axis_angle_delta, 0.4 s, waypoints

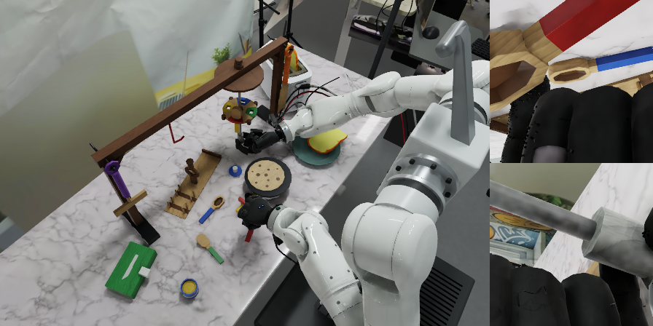R 577 -104 50, 87 11 -48, 5 -99 -13, 20, tips 22 -138 206, 32 -152 190, 12 -122 113, 25 -126 115, 25 -115 98. L 329 129 90, 12 -42 -90, 95 32 -2, 28, tips -14 147 191, -3 174 194, -8 130 109, -4 126 98, 9 126 85. Camera 41 551 1052, 36 -46 -81, -79 -61 0

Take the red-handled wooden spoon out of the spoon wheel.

right position: 0.0 0.0 0.0; rotation: 0.53 0.62 -0.58 0.6; gripper: 0.0; thumb: -0.1 0.0 0.0; index: 0.0 -0.1 0.0; middle: 0.0 0.0 0.0; ring: 0.0 0.0 0.0
left position: 1.4 2.3 -3.0; rotation: 0.97 0.19 0.16 9.8; gripper: 0.0; thumb: 0.0 0.0 0.0; index: 0.0 0.0 0.0
